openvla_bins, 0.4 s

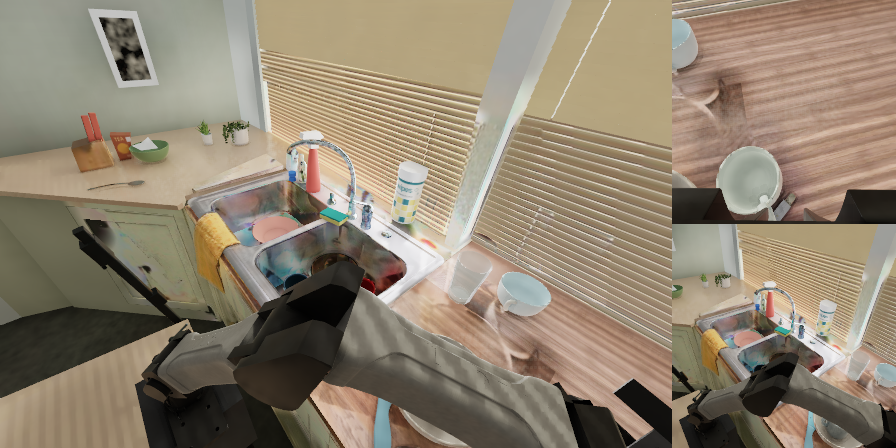R 314 335 361, 64 37 67, 43 56 -71, 31. Camera 611, 5 -80 -59

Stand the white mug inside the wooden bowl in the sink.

146 144 150 128 128 128 110
